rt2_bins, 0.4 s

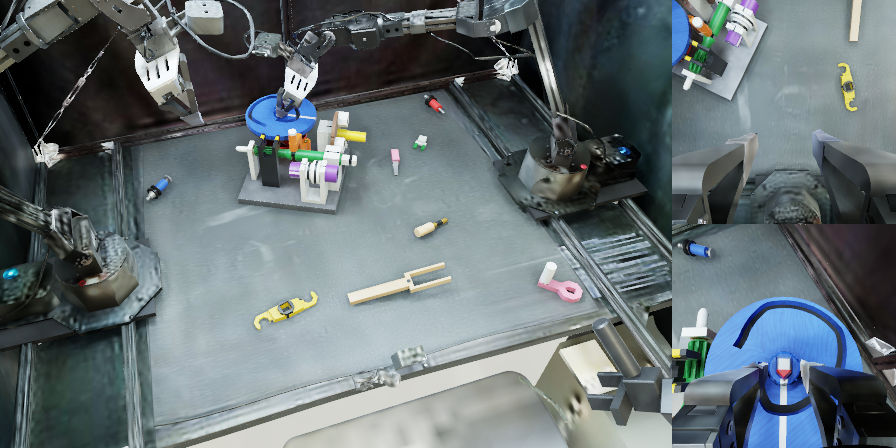R 283 55 133, 24 47 -85, 89 -46 0, 28. L 19 237 351, 0 -38 -93, -100 0 0, 39. Camera -712 228 864, 64 -19 -74, -29 -96 0

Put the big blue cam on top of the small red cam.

0 129 128 126 128 128 128 169 128 128 128 128 128 128 91
